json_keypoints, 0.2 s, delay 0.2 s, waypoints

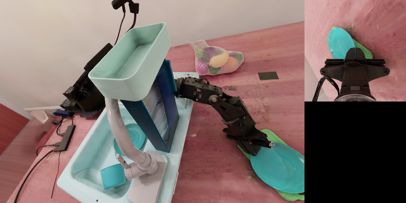R 549 -183 21, 49 -39 -78, -61 49 -63, 4. Camera 440 -325 378, -32 62 -72, 94 15 -29
{"arm": {"points": [490.7, -136.3, 115.0, 556.5, -189.2, 28.9, 542.1, -177.5, 14.0]}}

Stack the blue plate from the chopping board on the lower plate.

{"arm": {"points": [485.8, -127.1, 117.6, 557.8, -185.4, 40.6, 546.7, -176.5, 26.2]}}
